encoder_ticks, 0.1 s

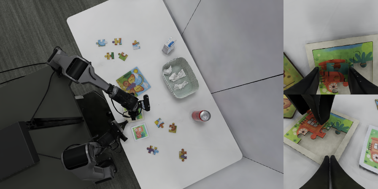R joints 84 114 -9 60 -59 8, 179 -127 16, 77 25 -58, 32 -95 1, 0. L joints -51 130 -96 -2 57 -34, 257 -72 29, 2 -9 -100, -34 -94 8, 38. Camera 275 -124 1032, 5 10 -99, 91 -40 1
2999,3343,1951,2735,1378,2136,0,1463,3525,951,2027,2692,1663,38

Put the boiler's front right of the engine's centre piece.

2997,3342,1950,2738,1395,2136,0,1425,3548,891,2028,2726,1556,35
